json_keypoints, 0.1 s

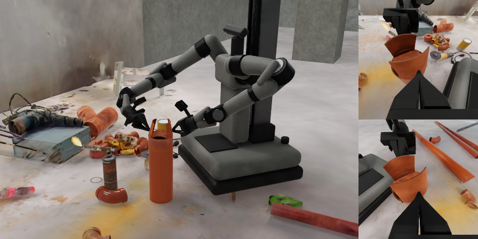R 451 74 343, -49 74 -46, 84 55 -2, 0. L 347 127 342, 51 -72 -47, -81 -58 1, 0. Camera 891 1625 974, -33 -88 -34, -94 35 0
{"right": {"points": [510.3, -15.1, 398.5, 443.0, 68.1, 343.4, 459.7, 79.0, 343.1]}, "left": {"points": [286.0, 213.5, 399.0, 338.9, 121.1, 342.6, 355.1, 132.8, 342.3]}}

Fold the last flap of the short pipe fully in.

{"right": {"points": [504.7, -10.3, 406.6, 437.1, 73.4, 352.5, 453.8, 84.4, 352.4]}, "left": {"points": [296.9, 208.9, 408.1, 350.3, 115.5, 354.0, 366.7, 127.0, 354.0]}}
